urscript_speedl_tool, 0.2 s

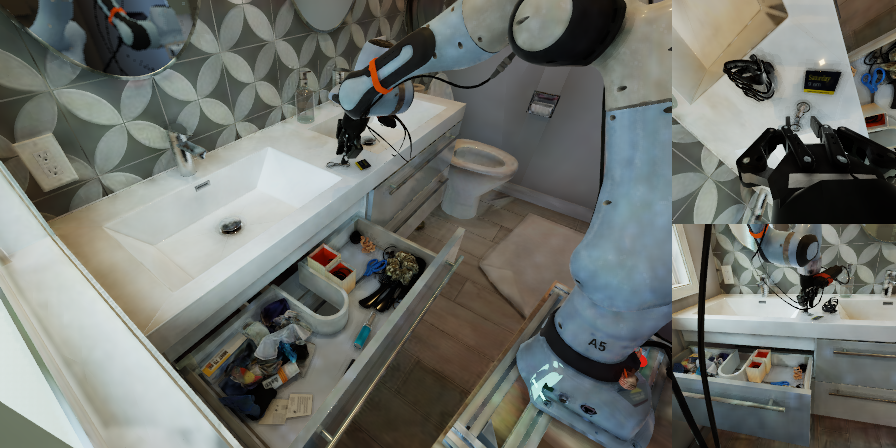R 21 488 912, -25 95 18, 35 27 -90, 37. Camera 524, 0 64 77, 100 0 0

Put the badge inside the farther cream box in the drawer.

speedl(in_tool([0.010, 0.088, -0.055, 0.41, 0.51, -1.31]), a=5)
rq_move(108)
